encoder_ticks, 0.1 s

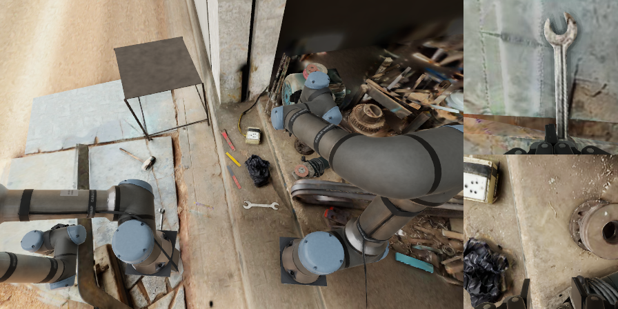R joints -75 -101 -114 -54 90 8, 518 -277 190, 0 0 -100, 12 -99 0, 45. L joints 16 -150 -128 7 90 88, 11 718 -173, 0 0 -100, 31 -95 0, 0. Camera -121 -10 1073, 50 1 -87, 5 -100 2
1199,896,746,1428,3074,2139,45,2235,346,596,2130,3072,3045,0

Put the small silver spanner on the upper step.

1199,896,746,1428,3074,2139,44,2237,344,600,2119,3072,3058,40
